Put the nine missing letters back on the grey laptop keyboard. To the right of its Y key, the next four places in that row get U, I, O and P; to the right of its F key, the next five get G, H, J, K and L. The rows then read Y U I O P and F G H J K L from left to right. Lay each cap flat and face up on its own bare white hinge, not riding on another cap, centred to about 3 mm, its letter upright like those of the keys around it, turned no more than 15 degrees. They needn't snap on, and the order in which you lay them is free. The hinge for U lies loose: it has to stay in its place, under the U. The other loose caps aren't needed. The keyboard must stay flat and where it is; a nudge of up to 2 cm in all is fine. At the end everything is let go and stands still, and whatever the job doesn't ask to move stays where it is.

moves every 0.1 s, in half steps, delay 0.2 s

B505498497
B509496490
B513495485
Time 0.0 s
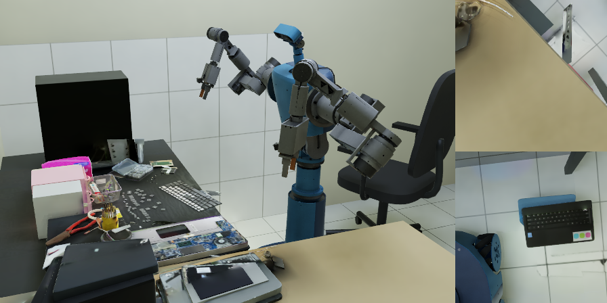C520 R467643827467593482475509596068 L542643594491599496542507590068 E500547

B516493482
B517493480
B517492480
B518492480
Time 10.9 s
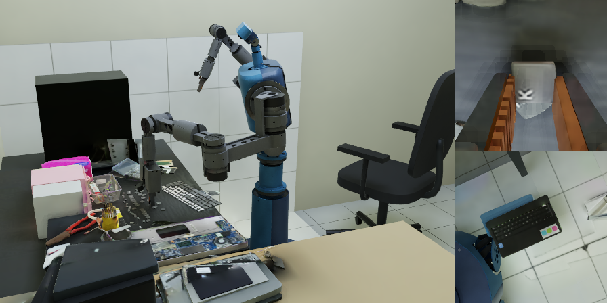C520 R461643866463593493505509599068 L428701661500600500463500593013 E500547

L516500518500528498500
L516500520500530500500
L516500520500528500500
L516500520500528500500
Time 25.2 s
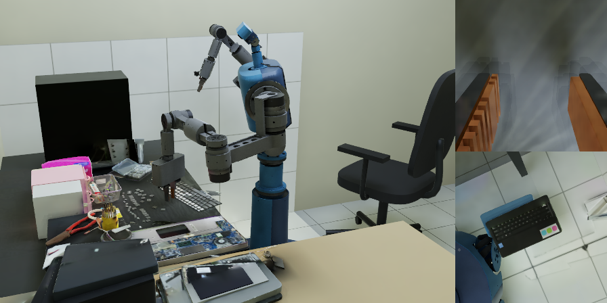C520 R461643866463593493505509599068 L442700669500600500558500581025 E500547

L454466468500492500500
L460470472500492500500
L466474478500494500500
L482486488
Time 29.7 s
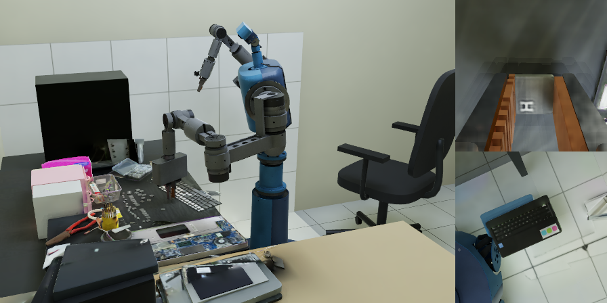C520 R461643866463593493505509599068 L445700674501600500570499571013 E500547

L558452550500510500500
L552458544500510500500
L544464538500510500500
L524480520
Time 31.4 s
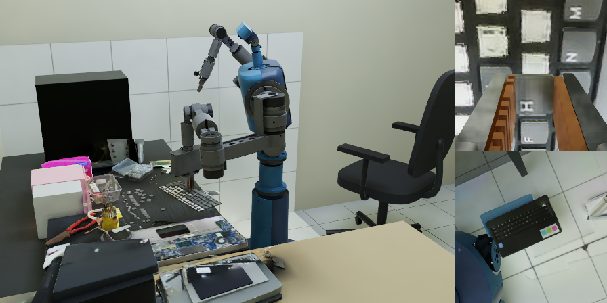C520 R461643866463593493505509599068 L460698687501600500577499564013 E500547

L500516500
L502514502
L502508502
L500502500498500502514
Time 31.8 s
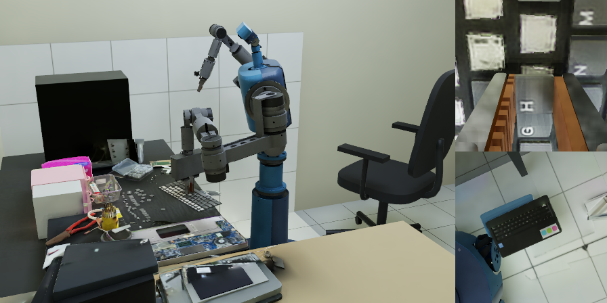C520 R461643866463593493505509599068 L460702687501600500577499564013 E500547

L500500500498500502510
L500490502
L500480500
L488486500504492502489
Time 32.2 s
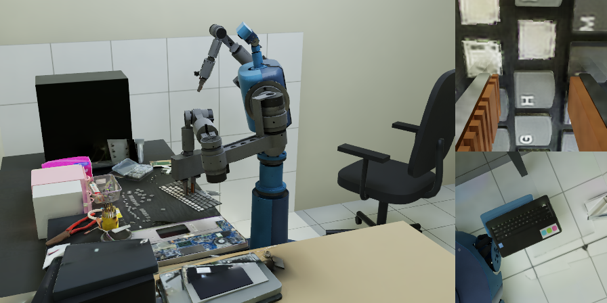C520 R461643866463593493505509599068 L460702687500600500577500564024 E500547

L476496502506482504489
L472498502506478504500
L472498502506478506500
L474500500504480506500
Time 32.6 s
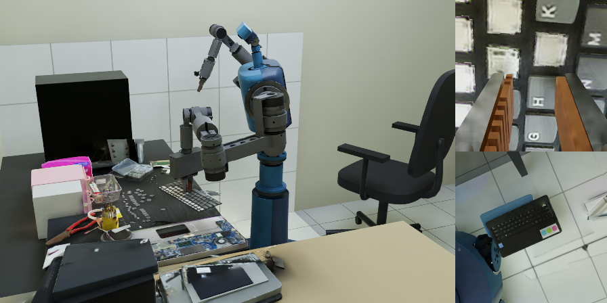C520 R461643866463593493505509599068 L457700688499600502571500570015 E500547

L472500500504480506500
L472500502506478506500
L472500502506478506500
L472500502504480506500
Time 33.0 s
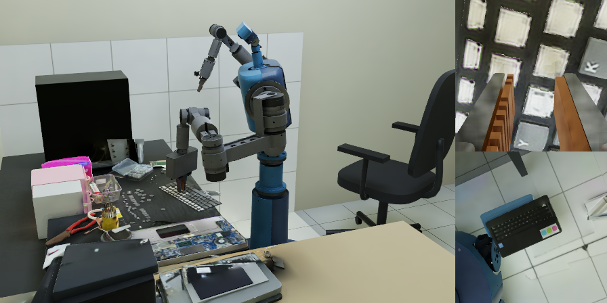C520 R461643866463593493505509599068 L451700688494600504561500580014 E500547

L474500502504480506500
L474500502504480508500
L472500500502480508500
L472500500502478506500
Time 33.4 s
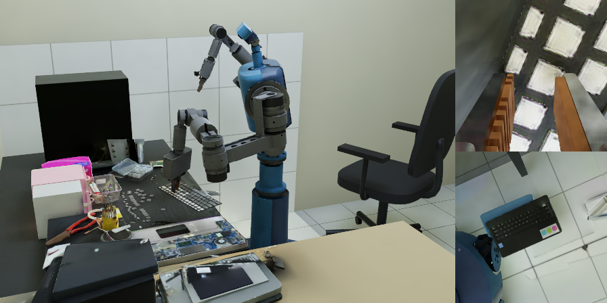C520 R461643866463593493505509599068 L445700688488599507546500589014 E500547

L472500502502478506500
L472500502502480508500
L474498502502480508500
L474498502502480508500
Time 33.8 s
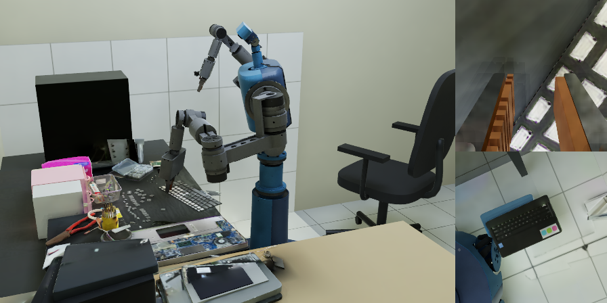C520 R461643866463593493505509599068 L438700688481598505529500596014 E500547

L472500502502480508500
L472500502502480508500
L472500502502480508500
L466488502500480508500
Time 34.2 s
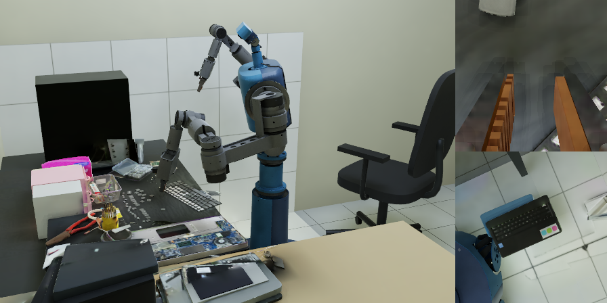C520 R461643866463593493505509599068 L432699688474597503513500599014 E500547

L458476502500480508500
L448468502500480508500
L444464502500478508500
L450468504500478508500
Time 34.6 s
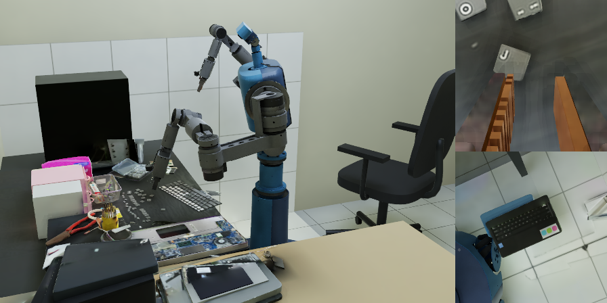C520 R461643866463593493505509599068 L424696688468595499497500600014 E500547

L456472504498480508500
L476486504498490504500
L494496502
hold
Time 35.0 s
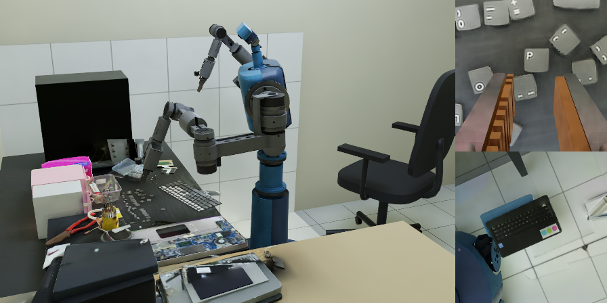C520 R461643866463593493505509599068 L414690688464593494483500598014 E500547

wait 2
L496512500
L490522500
L488526498
L488524498
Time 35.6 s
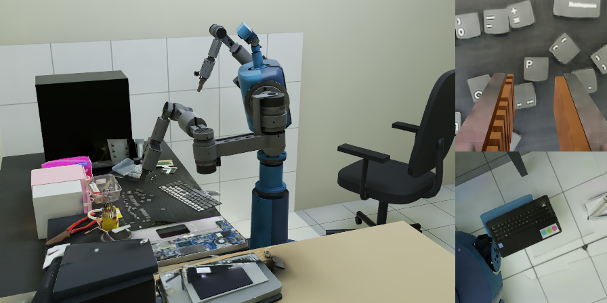C520 R461643866463593493505509599068 L413691688464593493482500598014 E500547

L490524500
L494526500
L494528500
L492528500
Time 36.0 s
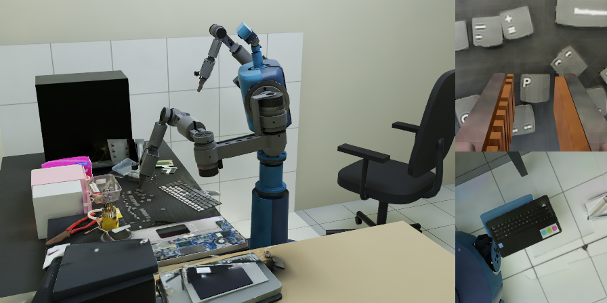C520 R461643866463593493505509599068 L411696688464593493482500598014 E500547

L496520500
L498516500
L500516500
L500512500
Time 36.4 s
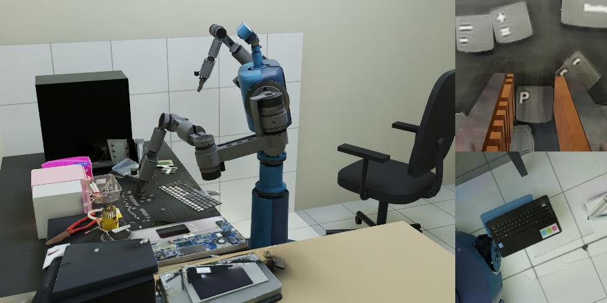C520 R461643866463593493505509599068 L410702688464593493482500598014 E500547

L500508500
L500504500500500500493
L500502500502500500493
L500500500
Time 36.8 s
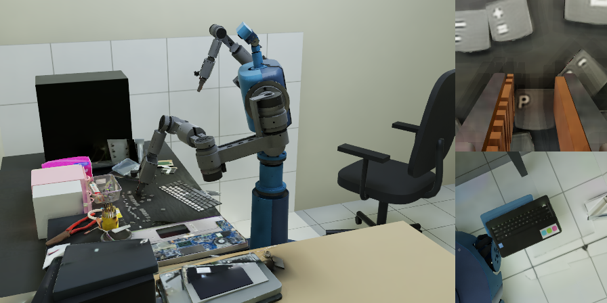C520 R461643866463593493505509599068 L410703688463593493482500598011 E500547

hold
hold
hold
L500490500
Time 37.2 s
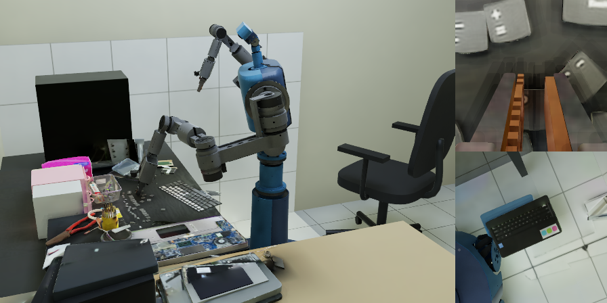C520 R461643866463593493505509599068 L410703688463593494482500598007 E500547

L500478500
L510484504500494500500
L522496506500488500500
L526500508498488500500
L526500508498488500500
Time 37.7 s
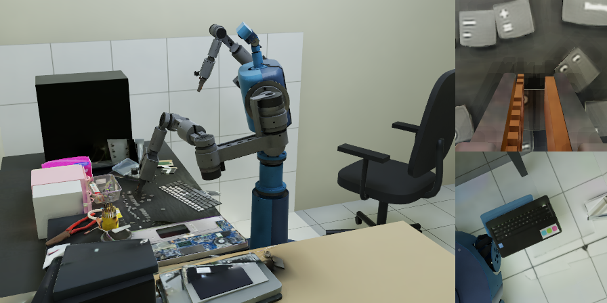C520 R461643866463593493505509599068 L411701688464593493479499598007 E500547

L524500508500488500500
L524500508500488500500
L526500508500488500500
L526500508500488500500
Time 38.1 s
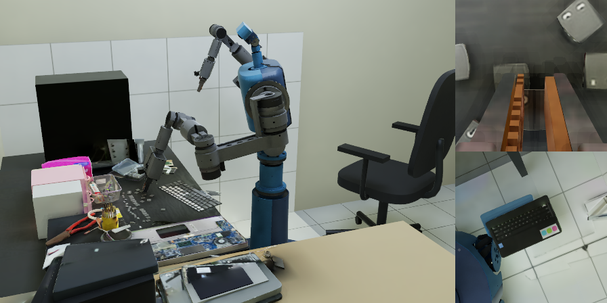C520 R461643866463593493505509599068 L416701689465593489470500596007 E500547

L524500506500486500500
L524498508500486500500
L526498508500488500500
L526500508500488500500
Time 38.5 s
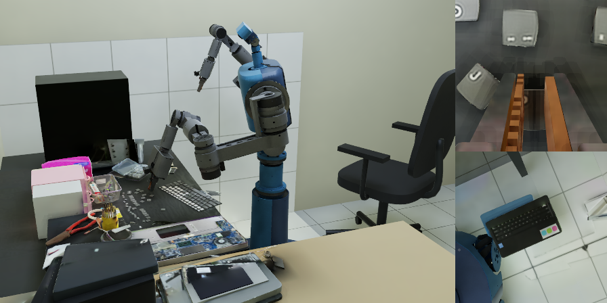C520 R461643866463593493505509599068 L422700691466593485459500591007 E500547

L526500508500488500500
L526500508500488500500
L536486510500486500500
L550472514500486498500
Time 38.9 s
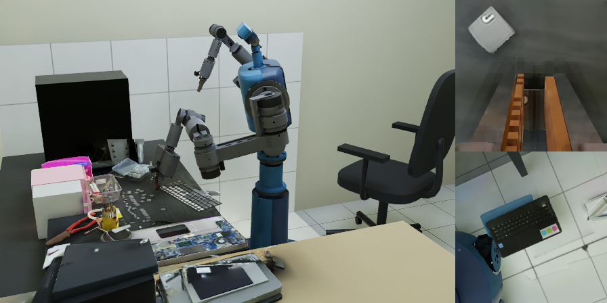C520 R461643866463593493505509599068 L427700693467593482451499587007 E500547

L562460521500488500500
L568456523500488500500
L560460519498488500500
L550466514498488500500
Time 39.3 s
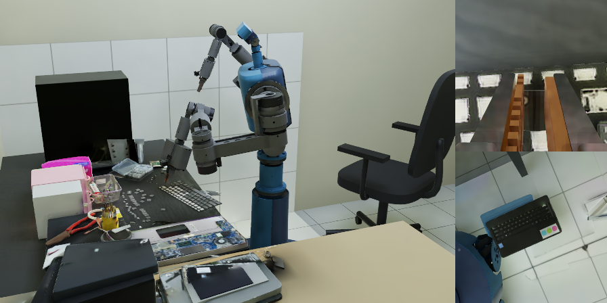C520 R461643866463593493505509599068 L439694696470593479441499581007 E500547

L528482510
L508496502
L500500500
hold
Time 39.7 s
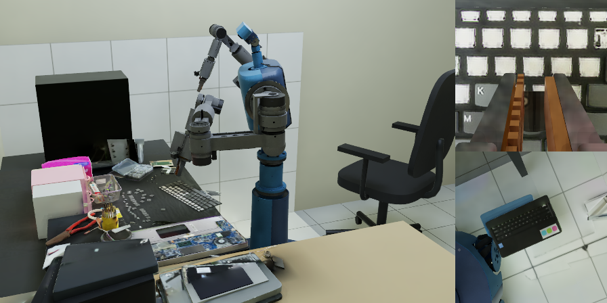C520 R461643866463593493505509599068 L447688699471593476436500577007 E500547

L496510496
L492522494
L490526492
L490522492
L492524494
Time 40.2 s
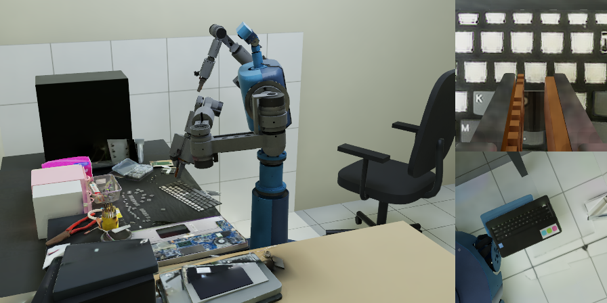C520 R461643866463593493505509599068 L446691698471593476436500577007 E500547

L494528496
L494528496
L494528496
L496524496
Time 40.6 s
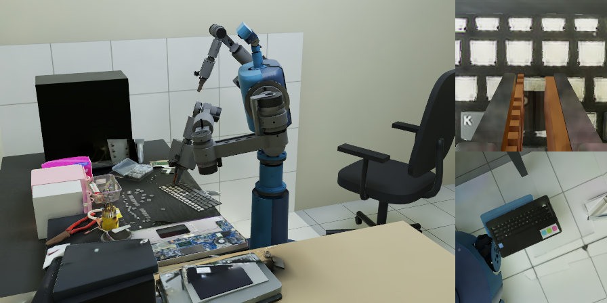C520 R461643866463593493505509599068 L445696697471593476436500577007 E500547

L498520498
L498518500
L500512500
L500508500
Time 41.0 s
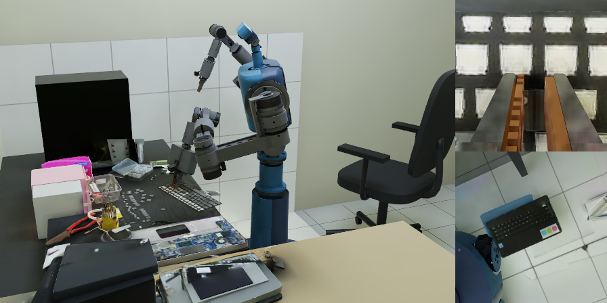C520 R461643866463593493505509599068 L444701696471593476436500577007 E500547

L500504500500502500513
L500500500500502500513
L500488500
L500480500
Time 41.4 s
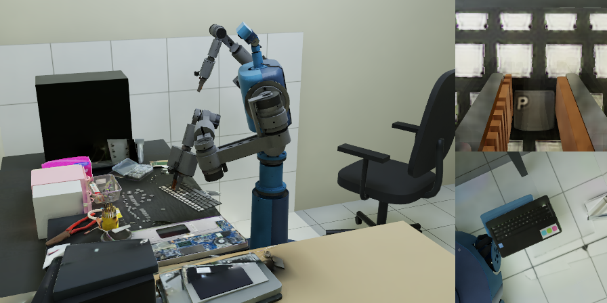C520 R461643866463593493505509599068 L444702696471593476436500577018 E500547

L490486494504496496500
L482496486506492492500
L480500482506492492500
L480500482506492492500
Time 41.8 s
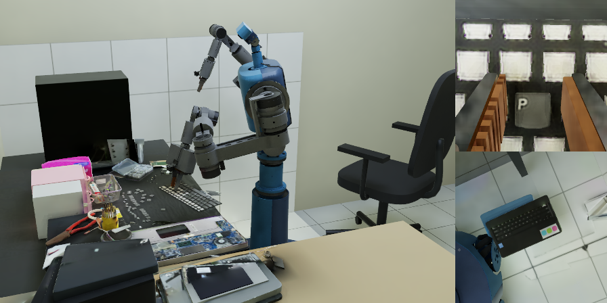C520 R461643866463593493505509599068 L443700695474594477435500576020 E500547

L480500484508492494500
L480498484508492494500
L480498482506492492500
L480500482506492492500
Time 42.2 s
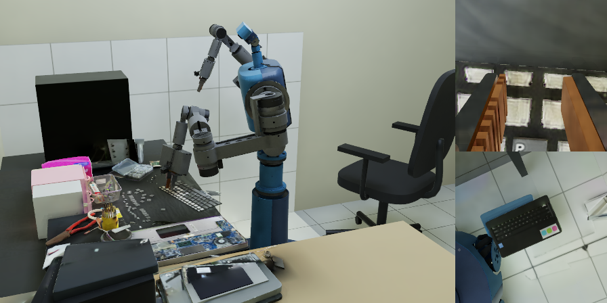C520 R461643866463593493505509599068 L439700692480596481431500572020 E500547

L482500484508492494500
L480500484508492494500
L480500482508492492500
L480500484508492492500
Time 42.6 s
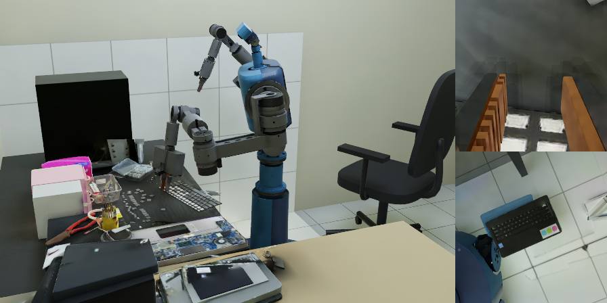C520 R461643866463593493505509599068 L435700688486598485427500568020 E500547

L480500484508492494500
L480498484508492494500
L480498484508492494500
L480500484508492494500
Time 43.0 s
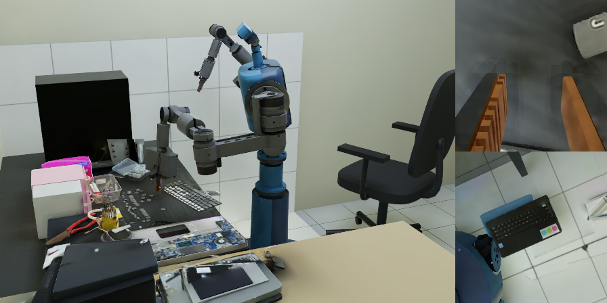C520 R461643866463593493505509599068 L431700685492599490423500564020 E500547

L462480468508492494500
L446458454508492494500
L448456456508492494500
L456462464508492494500
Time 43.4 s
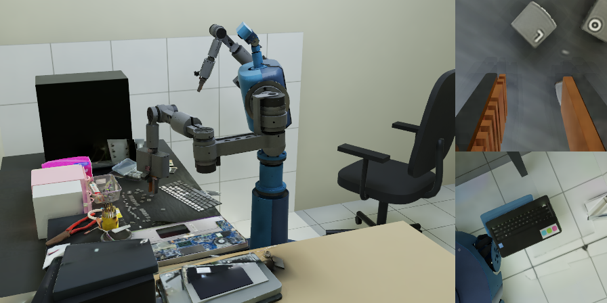C520 R461643866463593493505509599068 L424697679497600496420500560020 E500547

L476480482504494496500
L494496496
hold
hold
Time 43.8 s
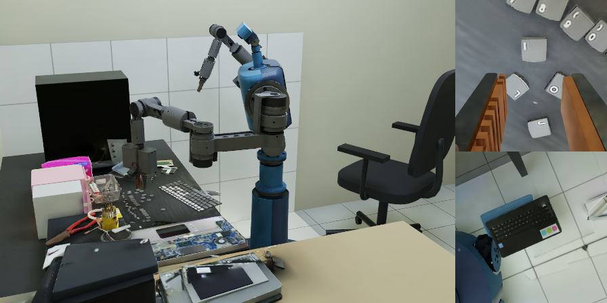C520 R461643866463593493505509599068 L416690673500600500417500556020 E500547

hold
L500512500
L500524500
L500528502
L500526502
L500526500500502500500
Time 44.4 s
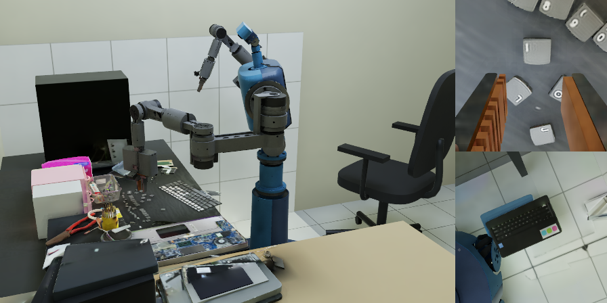C520 R461643866463593493505509599068 L417694673501600500417500556020 E500547

L500528500
L500528500
L500528500
L500518500
